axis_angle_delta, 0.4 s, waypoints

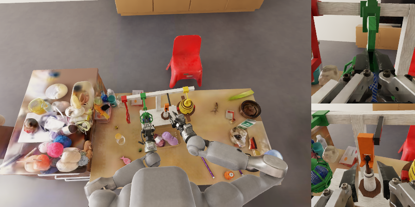R 522 -101 355, 84 36 -41, 40 -92 0, 29. L 534 64 305, 99 13 2, 13 -99 0, 8. Camera 32 10 1451, 46 -1 -89, -4 -100 -1

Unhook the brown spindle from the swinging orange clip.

right position: 0.0 0.0 0.0; rotation: -0.29 0.56 0.78 0.1; gripper: 3.0
left position: 1.8 0.1 0.2; rotation: -0.12 -0.99 -0.01 0.5; gripper: 0.0
